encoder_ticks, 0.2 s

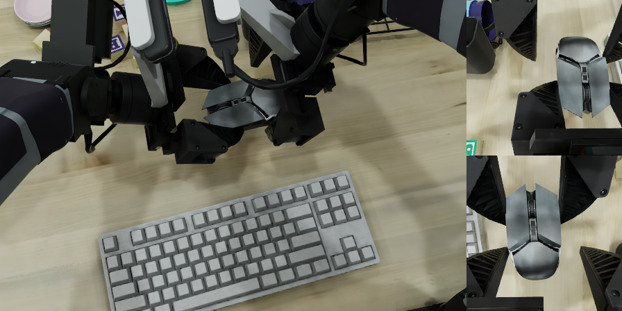R joints 19 103 83 -59 -23 -69, 333 -59 118, 4 43 -90, 100 -2 3, 93. L joints -18 103 62 -23 55 58, 322 -16 116, 0 -86 -51, -100 0 0, 62. Camera 61 32 660, 34 -7 -94, -20 -98 0
2259,3216,2988,1377,1788,1268,93,1846,3215,2758,1789,2676,2706,62

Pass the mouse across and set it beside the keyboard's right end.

2260,3220,2985,1357,1773,1261,93,1845,3214,2757,1783,2683,2702,21
